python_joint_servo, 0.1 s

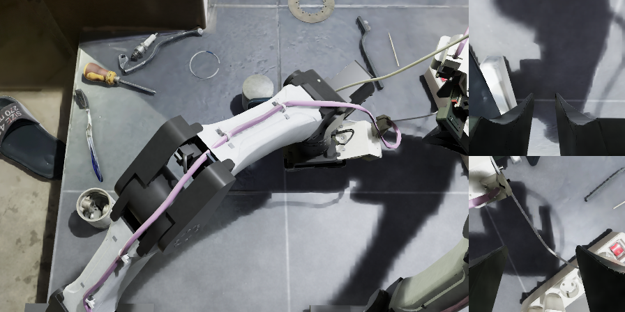R joints -32 108 88 -79 -43 -102, 325 -325 136, 27 64 -72, 92 -39 0, 86. L joints -50 133 105 -55 7 38, 288 -111 15, -1 -17 -99, -100 -2 2, 26. Camera -2 -6 848, 34 1 -94, 1 -100 0
right.servo_j([-0.557, 1.879, 1.536, -1.377, -0.753, -1.788])
right.gripper.move(0.086)
left.servo_j([-0.875, 2.323, 1.831, -0.957, 0.121, 0.666])
left.gripper.move(0.026)

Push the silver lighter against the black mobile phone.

right.gripper.move(0.087)
left.servo_j([-0.862, 2.311, 1.822, -0.912, 0.117, 0.651])
